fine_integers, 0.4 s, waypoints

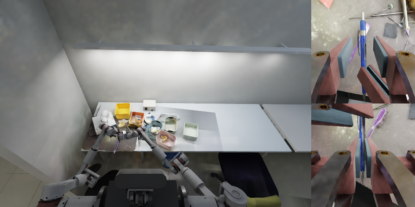R 568 247 74, 33 53 -78, 35 -84 -42, 5. L 606 275 79, 35 -12 -93, 37 -89 26, 29. Camera -105 -30 1217, 70 -3 -72, -1 -100 3
56776,24703,7371,-25388,-3584,-5755,548,60589,27527,7895,28371,6181,4796,2911

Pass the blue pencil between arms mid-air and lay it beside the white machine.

56766,24715,7362,-25387,-3588,-5751,0,60804,27398,7069,28409,6108,4806,3014
